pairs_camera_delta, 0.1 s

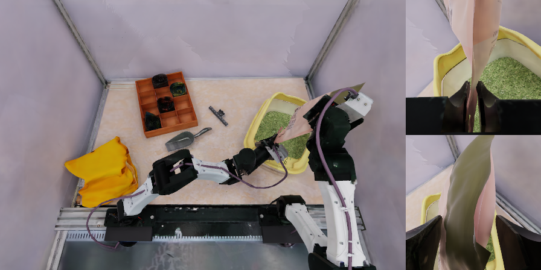R 397 -67 714, 57 -60 56, 78 61 -15, 68. L 290 10 881, 78 -61 14, 61 79 6, 6. Camera 970, -3 -50 -87

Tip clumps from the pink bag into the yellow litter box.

R: position x=-5 y=+16 z=-5 rotation rx=+3.3 ry=-18.6 rz=+3.8 grip=-41 | L: position x=-29 y=-10 z=-54 rotation rx=+7.1 ry=-10.9 rz=+5.6 grip=-6
